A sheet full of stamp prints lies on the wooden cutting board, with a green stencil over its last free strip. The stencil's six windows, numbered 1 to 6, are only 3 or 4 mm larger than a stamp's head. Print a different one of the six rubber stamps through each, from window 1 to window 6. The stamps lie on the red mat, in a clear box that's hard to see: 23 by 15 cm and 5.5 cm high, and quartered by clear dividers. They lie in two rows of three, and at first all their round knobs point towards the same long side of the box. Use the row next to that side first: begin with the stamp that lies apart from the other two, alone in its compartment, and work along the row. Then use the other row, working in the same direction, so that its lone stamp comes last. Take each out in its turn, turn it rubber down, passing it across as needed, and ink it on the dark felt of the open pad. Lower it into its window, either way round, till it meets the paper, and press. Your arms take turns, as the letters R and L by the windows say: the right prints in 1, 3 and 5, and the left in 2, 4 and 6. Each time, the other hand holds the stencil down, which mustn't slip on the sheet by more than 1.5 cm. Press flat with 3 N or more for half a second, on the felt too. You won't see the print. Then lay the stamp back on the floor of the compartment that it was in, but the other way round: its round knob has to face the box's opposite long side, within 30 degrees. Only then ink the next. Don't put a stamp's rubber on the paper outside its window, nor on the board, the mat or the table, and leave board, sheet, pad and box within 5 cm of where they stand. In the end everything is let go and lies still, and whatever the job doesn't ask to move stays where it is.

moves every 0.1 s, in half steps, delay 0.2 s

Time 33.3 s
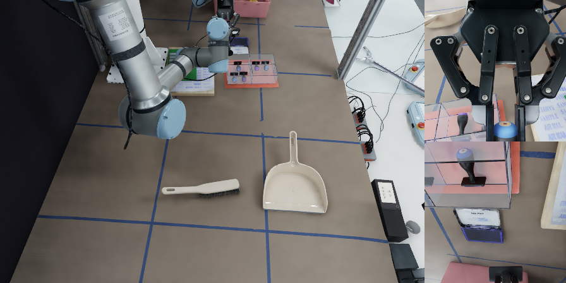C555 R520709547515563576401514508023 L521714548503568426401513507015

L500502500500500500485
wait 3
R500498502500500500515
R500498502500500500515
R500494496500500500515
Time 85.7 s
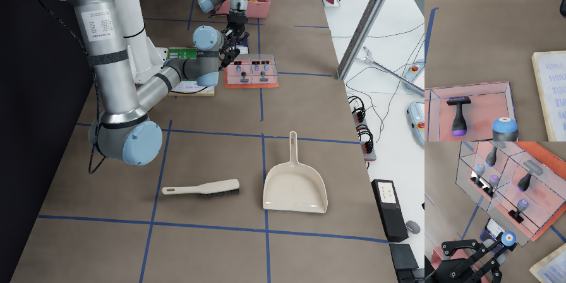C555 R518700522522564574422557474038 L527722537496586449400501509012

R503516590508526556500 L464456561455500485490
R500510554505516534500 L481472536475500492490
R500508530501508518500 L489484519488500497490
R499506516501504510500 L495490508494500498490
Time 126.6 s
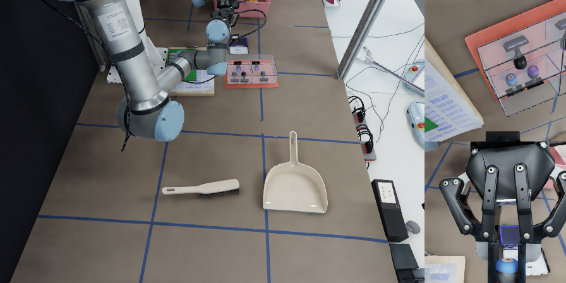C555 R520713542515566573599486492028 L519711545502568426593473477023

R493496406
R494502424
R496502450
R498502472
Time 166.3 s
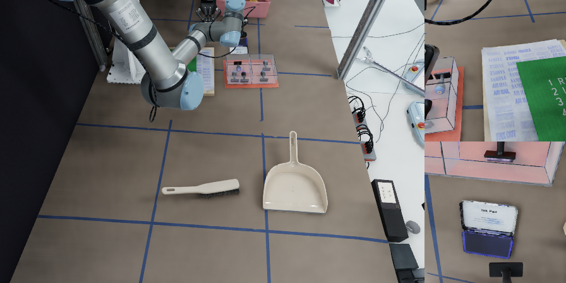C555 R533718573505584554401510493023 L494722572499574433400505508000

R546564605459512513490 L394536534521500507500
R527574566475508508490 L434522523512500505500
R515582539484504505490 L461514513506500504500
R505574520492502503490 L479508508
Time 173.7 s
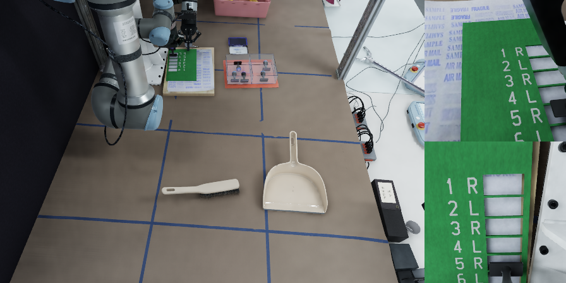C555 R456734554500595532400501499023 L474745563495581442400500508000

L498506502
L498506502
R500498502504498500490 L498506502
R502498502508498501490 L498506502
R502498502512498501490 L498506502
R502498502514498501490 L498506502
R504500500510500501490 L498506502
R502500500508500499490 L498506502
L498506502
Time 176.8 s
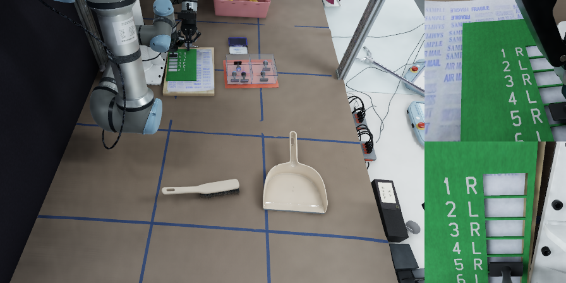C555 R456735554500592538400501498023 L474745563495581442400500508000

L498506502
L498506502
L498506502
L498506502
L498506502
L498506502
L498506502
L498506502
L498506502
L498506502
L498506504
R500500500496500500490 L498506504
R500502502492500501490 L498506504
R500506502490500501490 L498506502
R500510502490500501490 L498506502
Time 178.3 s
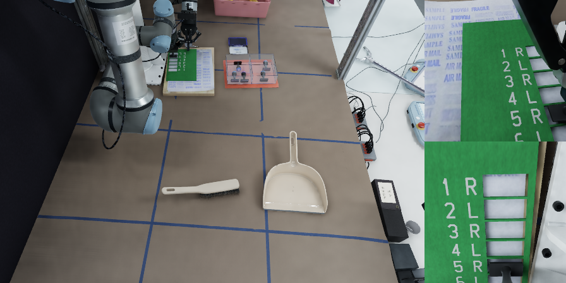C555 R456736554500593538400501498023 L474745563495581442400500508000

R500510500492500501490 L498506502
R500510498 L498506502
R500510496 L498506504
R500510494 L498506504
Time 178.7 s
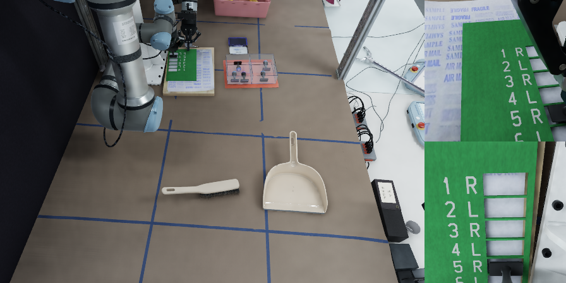C555 R456736554500594535400500498023 L474745563495581442400500508000

R500508494 L498506504
R500508494 L498506502
R500508494 L498506502
R500508494 L498504502
R500508494 L498504502
R500508494 L498504502
R500508494 L498504502
R500508494 L498504502
R500508494 L498504502
R500508494 L498504502
R500508494 L498504502
R500504498 L498504502
R500500500 L498504502
R500478500 L498500502
R500458500 L500496500
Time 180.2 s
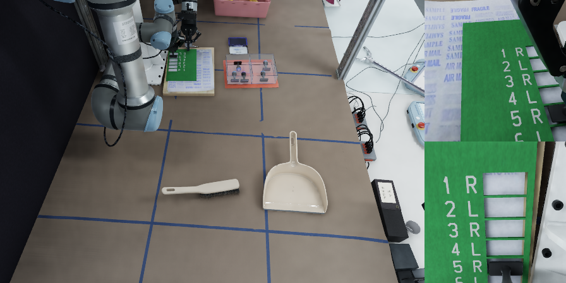C555 R456736554499594534400500498023 L474745563495581442400500508000

R516444499504502498490 L500476500
R532434500510504497490 L500456500
R576434494522510494490 L512444501500500498500
R615436487532516494490 L526438498496500496500
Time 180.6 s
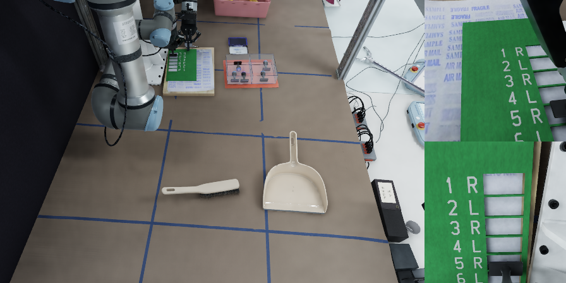C555 R457732554500594534400500499023 L474744563495582443400499508000

R657434484544520493490 L564430499490500495529
R687432480551524490490 L600424501481502493529
R707432477555524490490 L641410502473502490529
R717430472560524492490 L669398502467502488529
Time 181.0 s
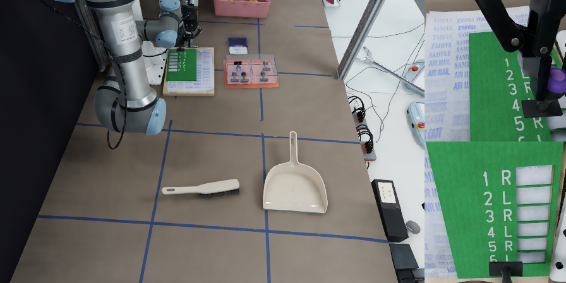C555 R471724553505588546400503505023 L479737563496581441400501507000

R721430472562524491490 L687392504465502487515
R720428470562524493490 L697388505463504485500
R698436471556520496490 L685394504467502486500
R674442473550516496490 L671402505469502486500
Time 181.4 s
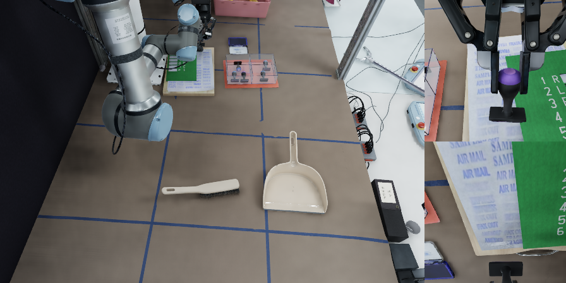C555 R497716551514574566401504517023 L499726564499572431401507508029

R629454480538512497490 L629424505477502490500
R587468486526508498490 L592444503483502493500
R551480490516504499490 L556464502490502495500
R530488496508502499490 L532478502494502496500
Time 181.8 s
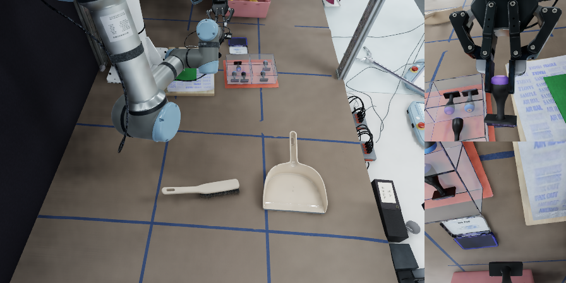C555 R517710548519560577403501524023 L518715564502564423401512507029

R516492497 L518488501
R508494499 L508492499
R504496500 L504494500
R502496500 L502496498
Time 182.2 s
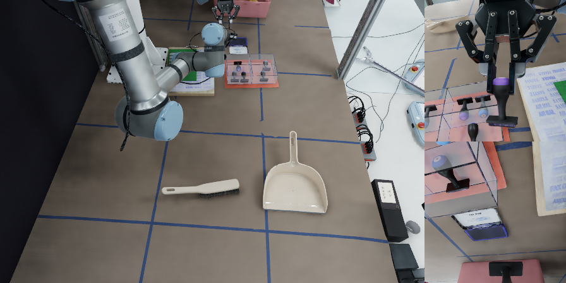C555 R520709547520558579403500524023 L521713564503562422401514508029

R502498500 L502496498
hold
hold
hold
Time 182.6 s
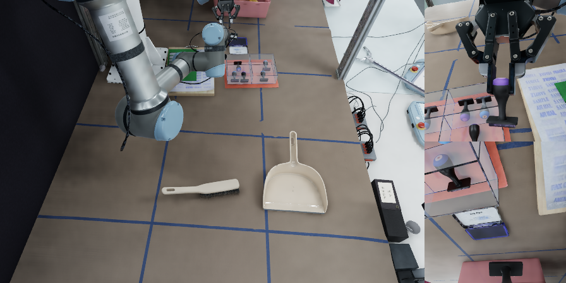C555 R520709547520557579403500525023 L522713564503562421401514508029

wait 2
L498496498
L498490494
L494478474498498502500
L491466457
L489476437
L490492423
L492514420
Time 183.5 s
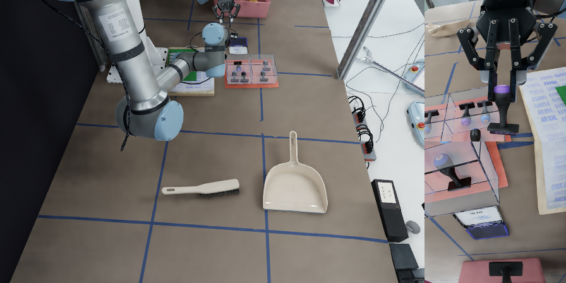C555 R520709547520557579403500525023 L521710561503561421401514507029

L494530420
L497534438
L498530452
L498522470
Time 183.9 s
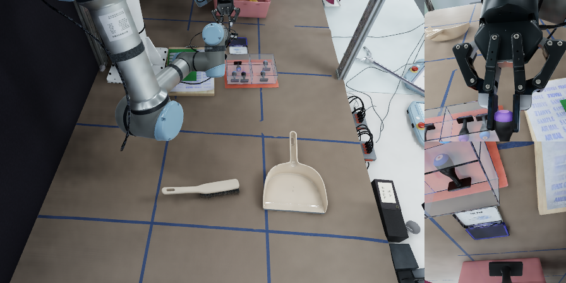C555 R520709547520557579403500525023 L521711552503561421401514507029

L497514482
L497508490498500500471
L498504494498500500471
L498502496498500500471
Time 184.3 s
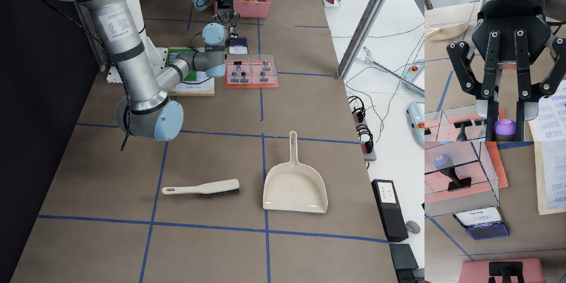C555 R520709547520557579403500525023 L521713548503561421401513507029

L498502498
L498502498500500500485
L498502498500500500486
L498502498500500500486
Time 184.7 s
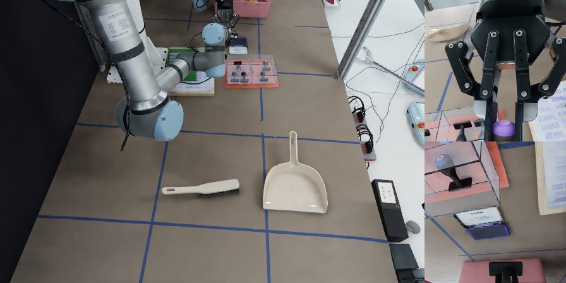C555 R520709547521557579403501525023 L521714548503560420401514507014

L498500500500500500486
R500498502502500500515
R500498502502500500515
R498494496502500500515
R497490490500500500515
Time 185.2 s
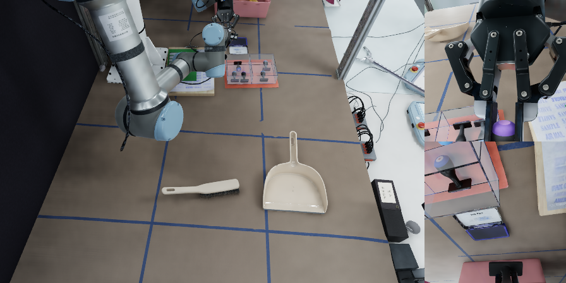C555 R520709547520557579403500525023 L520714548503560420401514507014

R492474469500500500515
R486460445
R490452421488498499500 L502500500502496504490
R493448404478496498500 L506502500503494510490
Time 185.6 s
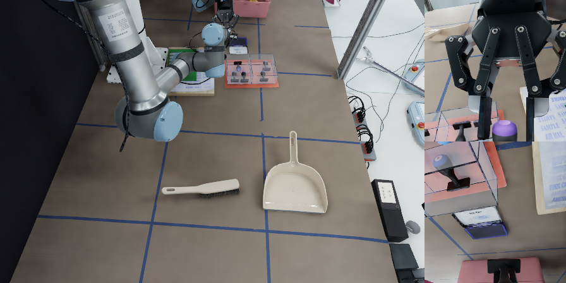C555 R519707545520557580403500524038 L520714548503560420401514507014

R510466387443482494500 L520508497510476533490
R513478405445482494500 L518508497510478531490
R525492398421470490500 L532510494516462551490
R522498416431472493500 L528510496513468541490
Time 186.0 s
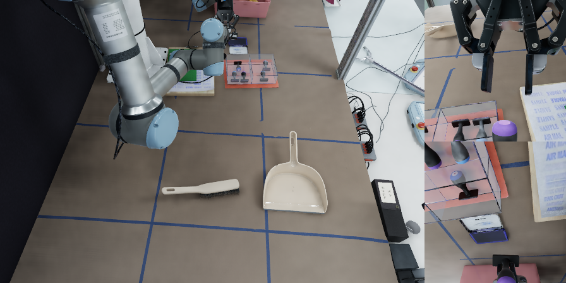C555 R519703534518567572402505520038 L521714547502562422400506502014

R531506409416474502500 L541516491523446566490
R526502420426480507500 L536512493520454555490
R535508403411482515500 L549518488528434576490
R528504414423486514500 L539514491523446561490
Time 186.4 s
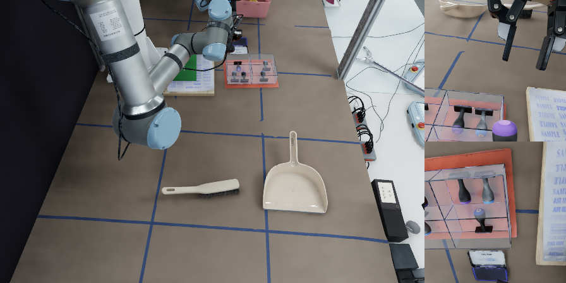C555 R522704524512586549401511506038 L525716547501568426402485485014

R528502414423490518500 L551520490530424576490
R526500416423494518500 L561524487537406590490
R521498434441498514500 L573528485546384603490
R516500451457500511500 L581530482552366610490
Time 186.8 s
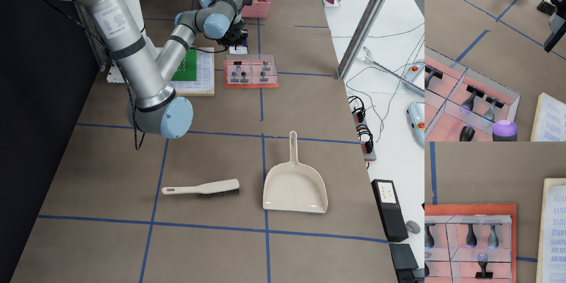C555 R525705514505598519400505498038 L530718545498576434418461457014

R510498469474500506500 L585530482558352608490
R507498481486500503500 L587530482562344604490
R505498490494500500500 L589530481565336595490
R506498494 L589530481567332587490
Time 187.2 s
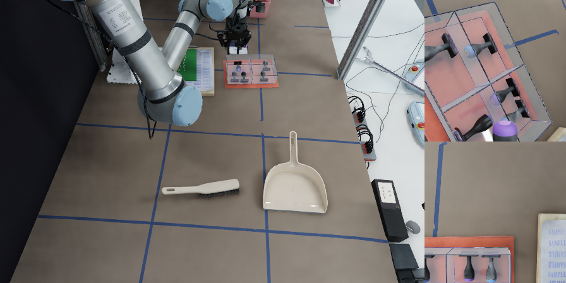C555 R526705509500600501400500497038 L539722543493587451477451416014

R506498496 L589530481570328577490
R506498498 L587530482573326569490
R504498498 L587528482576324557490
L585526482578324548490
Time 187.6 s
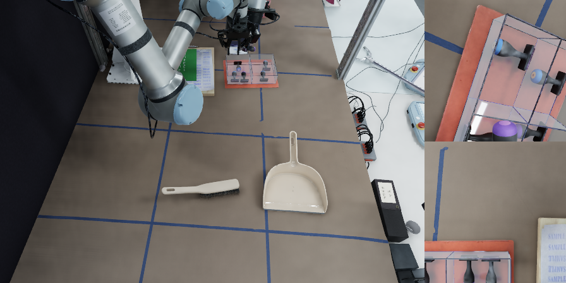C555 R527705508500600500400500497038 L549727540487595471552482417014

L577522484573342535490
L569518487566360525490
L550512492549398516490
L536506495535430509490
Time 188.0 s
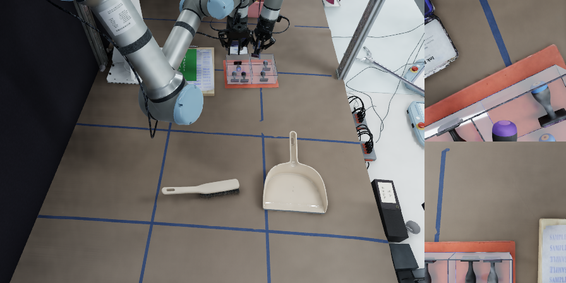C555 R527704508500600500400500497038 L559730538481598491594515471014

L522502498520458505490
L514500499510478501490
L510498501506488500490
L506498502502494500490
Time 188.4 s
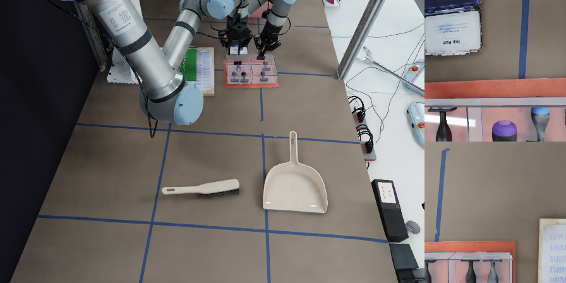C555 R527704508500600500400500497038 L562732537479598499598521501014

L506498502
L504498502
hold
hold
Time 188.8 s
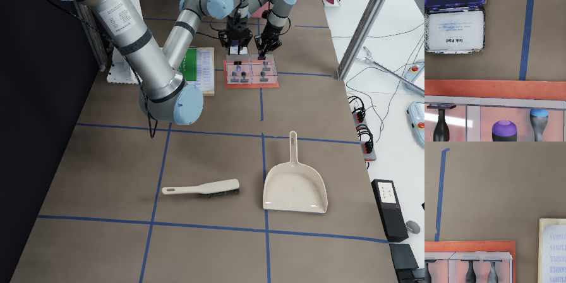C555 R527704508500600500400500497038 L563732537479598500598521503014

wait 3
L498504498
L498508498500504500490
L494528498
L488548499
L482572497
L476590496
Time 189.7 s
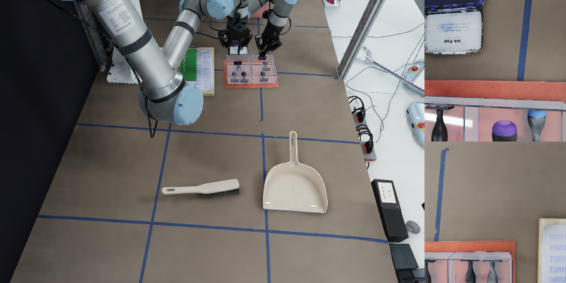C555 R527704508500600500400500497038 L564733538479598499598521503014

L476592496
L478588498
L482566497
L486546497
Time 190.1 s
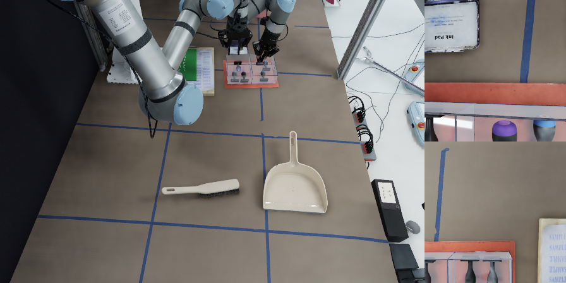C555 R527704508500600500400500497038 L561743538479598500598521502014

L490528497502500500514
L492516499502500500513
L494510498502500500513
L494506498500500500513
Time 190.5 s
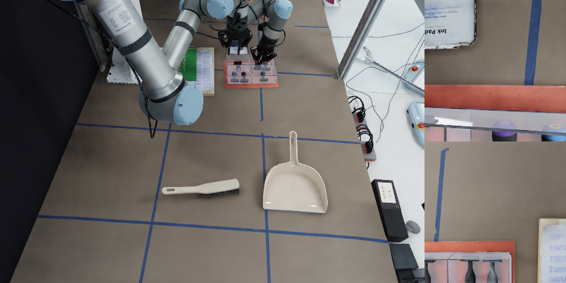C555 R527704508500600500400500497038 L560748537479598500598521502014

L496504498500500500508
L496504498
L496504498
hold
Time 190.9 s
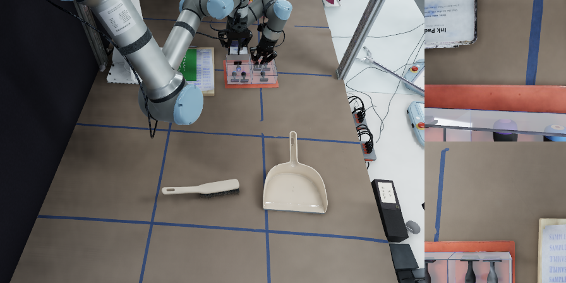C555 R527704508500600500400500497038 L560748537479598500598521502027

hold
hold
hold
hold
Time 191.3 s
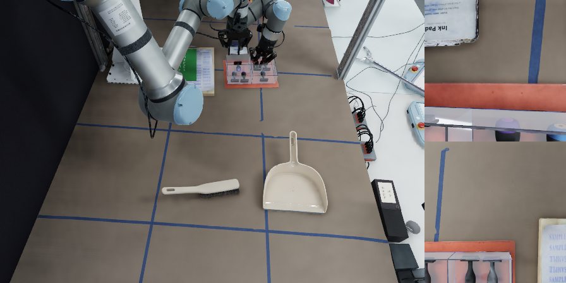C555 R527704508500600500400500497038 L559748537479598500598521502027

L504492502
L504486502
L512454501
R500502502 L518422501
R505514518 L524390504496506498500
R508524531 L525370508494512498500
R519554569500500500489 L500370528479522493500
R527578600500498500489 L475378546467530490500
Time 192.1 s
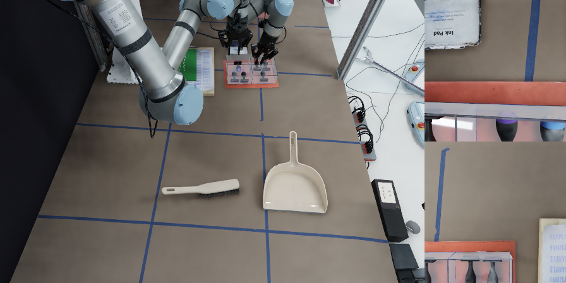C555 R528705509500600500400500497038 L561739537479598500598521501027

R536602632500498500489 L437386577451524484500
R541618653 L405394601436514481500
R542620657500498500495 L380394619426506477511
R539616654 L363392632420498478511
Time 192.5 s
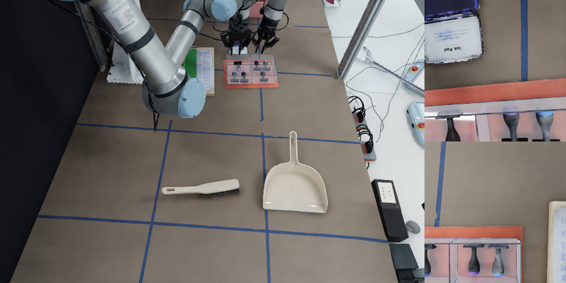C555 R531715521500600500400500497027 L557726543483598487598515488027

R531594622 L352388639416494478511
R523572595 L346386642414494478511
R514546559 L350388639418492478500
R507526536 L355394633420494480500
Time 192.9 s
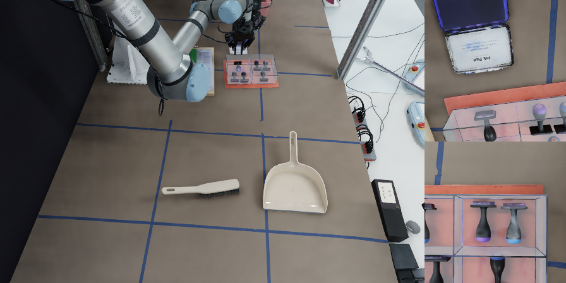C555 R536728538500600500400500496027 L542715559493589456599501486037

R503514518 L378412609435494483500
R501506510 L402426587447496488500
R500502506 L434448557463498493500
L458466535478498496500
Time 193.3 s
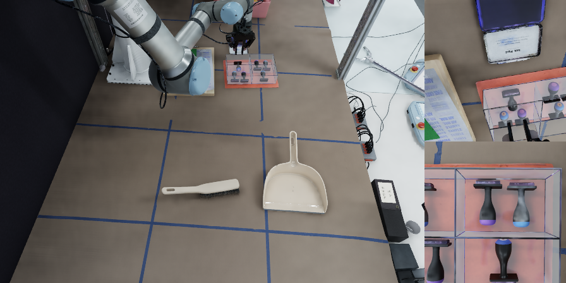C555 R537731542500600500400500496027 L526704574501572431599489490038

L477480518488500497500
L488488507494500498500
L494492502
L498494500
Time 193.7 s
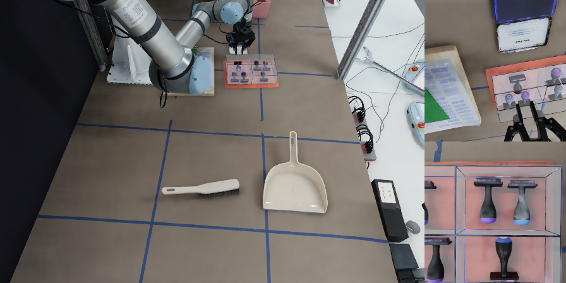C555 R537731543500600500400500496027 L521700578503565424599487492037

L498496500
hold
hold
hold
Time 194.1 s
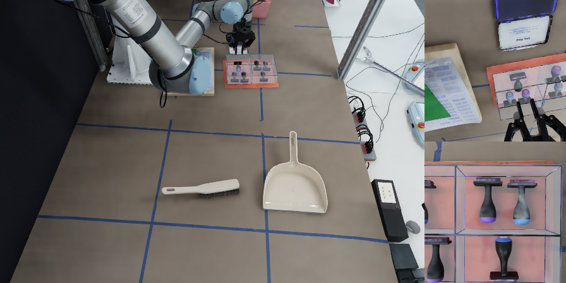C555 R537731543500600500400500496027 L521700578503565424599486492037

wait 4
R499508492
R501516486
R501540484
R501562486
R501584490
R502600494
